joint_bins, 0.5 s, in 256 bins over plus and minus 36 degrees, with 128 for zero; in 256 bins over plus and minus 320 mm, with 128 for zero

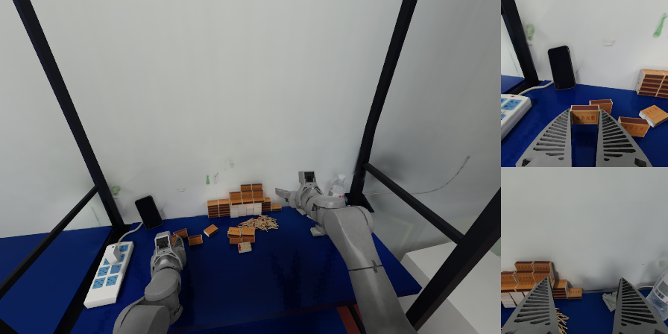R joints -41 -1 -9 -112 6 -57 -7, 733 -144 193, 89 8 -44, 9 -100 0, 119. L joints 69 7 4 -113 -19 26 32, 581 330 55, 83 33 -44, 37 -93 -1, 48. Base. Camera 54 25 685, 87 0 -49, 1 -100 1

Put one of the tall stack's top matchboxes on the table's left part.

128 128 128 128 128 128 128 253 126 127 130 146 131 112 124 170 128 128 128
